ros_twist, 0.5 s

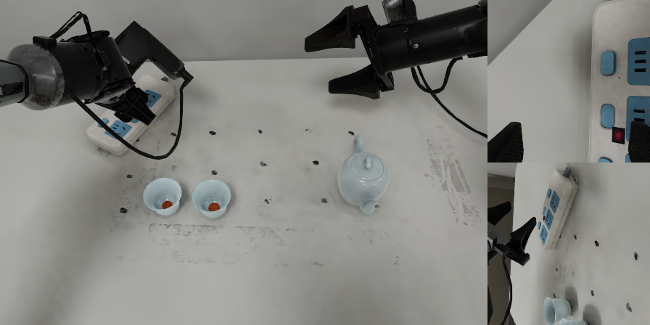R 512 -123 147, 20 87 -45, 12 -48 -87, 100. L 536 216 86, 62 27 -73, -38 -72 -58, 63. Camera 68 1 533, 58 0 -82, -2 -100 -1

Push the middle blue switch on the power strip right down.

right_twist: {linear: {x: 0.000, y: 0.000, z: 0.000}, angular: {x: 0.00, y: 0.00, z: 0.00}}
right_gripper: {position: 0.100}
left_twist: {linear: {x: -0.018, y: -0.009, z: 0.037}, angular: {x: 0.00, y: -0.01, z: 0.00}}
left_gripper: {position: 0.099}
